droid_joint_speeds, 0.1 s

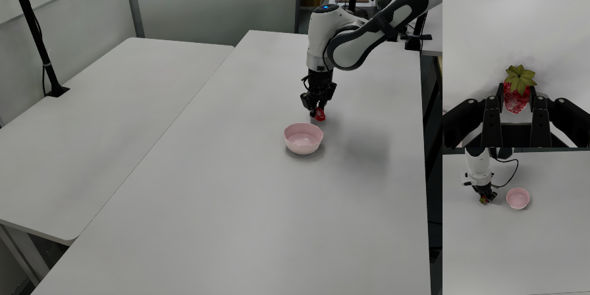R joints 2 12 -5 -123 -2 135 30, 559 -36 27, -2 -2 -100, -52 -85 3, 35. Camera 353 1021 727, 38 -68 -62, -90 -44 -6

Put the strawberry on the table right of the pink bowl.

[0.00, 0.00, -0.01, 0.01, 0.00, -0.02, 0.03, 1.00]
